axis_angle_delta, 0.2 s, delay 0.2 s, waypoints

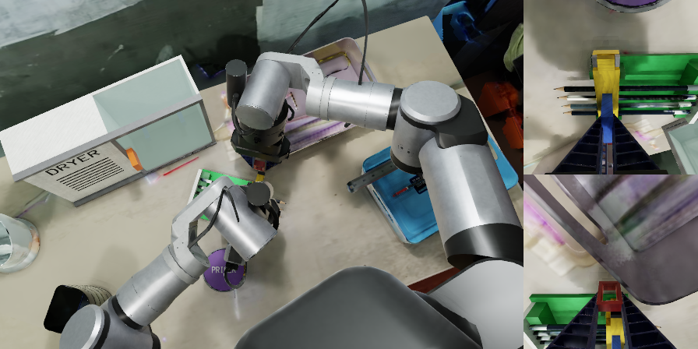R 396 -146 40, -9 10 -99, -72 -69 -1, 28. L 328 -85 68, 15 -16 -98, 74 68 0, 12. Camera 172 -11 982, 21 -13 -97, -53 -85 0

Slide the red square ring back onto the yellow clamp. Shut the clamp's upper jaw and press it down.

right position: -0.9 -0.1 0.3; rotation: 0.23 0.89 0.38 0.6; gripper: 1.7
left position: -0.1 0.3 -0.5; rotation: 0.98 -0.19 0.04 0.4; gripper: 0.0
